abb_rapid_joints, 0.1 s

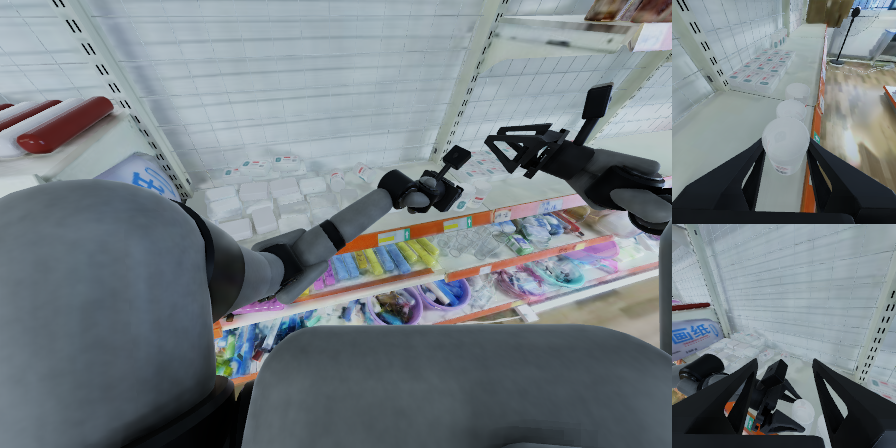R joints -43 108 -60 -125 88 -36 -37, 478 -266 251, 73 68 4, 68 -73 -5, 68. L joints -26 -2 -50 -98 23 41 -1, 526 -257 78, 46 -80 -39, -87 -50 -1, 47. Torso joints 708. Base. Camera 64 62 434, 69 -1 -72, -1 -100 1
T_ROB_R: MoveAbsJ [-43.3,107.7,-60.4,-125.1,88.3,-35.6,-36.5], vmax, fine, tool0;
T_ROB_R: g_MoveTo 67.6;
T_ROB_L: MoveAbsJ [-26.0,-2.1,-49.5,-97.9,23.5,41.3,-1.1], vmax, fine, tool0;
T_ROB_L: g_MoveTo 47.3;
Set_torso [708.1];
Set_base [0.0,0.0,0.0];

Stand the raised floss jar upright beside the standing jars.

T_ROB_R: MoveAbsJ [-44.3,106.3,-57.2,-126.1,87.1,-27.4,-31.6], vmax, fine, tool0;
T_ROB_R: g_MoveTo 68.1;
T_ROB_L: MoveAbsJ [-25.8,-2.4,-49.6,-96.8,22.6,39.5,-1.5], vmax, fine, tool0;
T_ROB_L: g_MoveTo 30.2;
Set_base [0.0,0.0,-0.1];
